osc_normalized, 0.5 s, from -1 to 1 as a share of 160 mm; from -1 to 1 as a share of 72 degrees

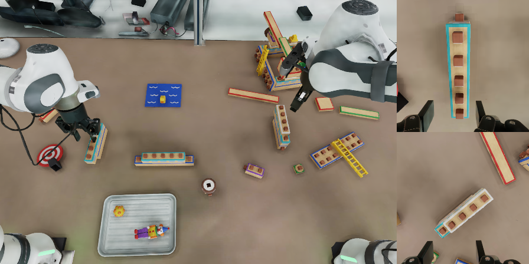R 473 -330 223, 0 0 -100, 80 -59 0, 55. L 379 401 116, -25 2 -97, -4 -100 -1, 54. Camera 11 -1 904, 45 0 -89, 2 -100 1

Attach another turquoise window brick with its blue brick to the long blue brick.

[0.000, 0.000, 0.000, 0.000, 0.000, 0.000, -0.27, -0.059, -0.003, -0.208, -0.003, -0.003, 0.002, -0.24]
